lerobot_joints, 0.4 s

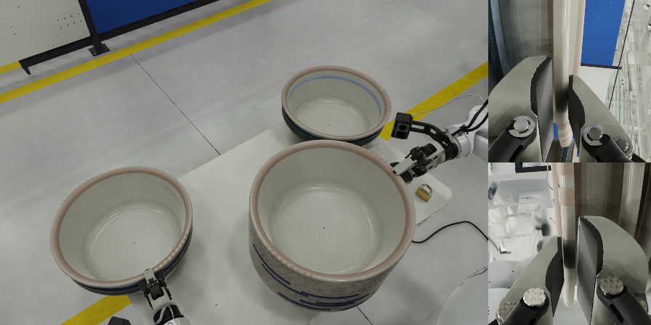R joints -72 -33 76 -101 51 12 67, 393 -165 325, 14 98 -13, -1 -13 -99, 8. L joints 86 -63 -97 -85 -27 7 -13, 565 414 172, 98 -8 -16, 16 -1 99, 8. Camera 145 430 1043, 51 -35 -78, -56 -83 0
{"right_j1.pos": -72.1, "right_j2.pos": -33.0, "right_j3.pos": 76.3, "right_j4.pos": -100.6, "right_j5.pos": 51.3, "right_j6.pos": 11.6, "right_j7.pos": 67.1, "right_grip.pos": 6, "left_j1.pos": 86.3, "left_j2.pos": -62.6, "left_j3.pos": -96.6, "left_j4.pos": -85.2, "left_j5.pos": -26.7, "left_j6.pos": 6.9, "left_j7.pos": -12.7, "left_grip.pos": 7}

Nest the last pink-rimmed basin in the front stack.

{"right_j1.pos": -77.6, "right_j2.pos": -29.4, "right_j3.pos": 80.7, "right_j4.pos": -99.5, "right_j5.pos": 53.4, "right_j6.pos": 9.0, "right_j7.pos": 68.0, "right_grip.pos": 16, "left_j1.pos": 85.7, "left_j2.pos": -58.2, "left_j3.pos": -102.6, "left_j4.pos": -100.2, "left_j5.pos": -31.7, "left_j6.pos": 22.7, "left_j7.pos": -10.5, "left_grip.pos": 0}
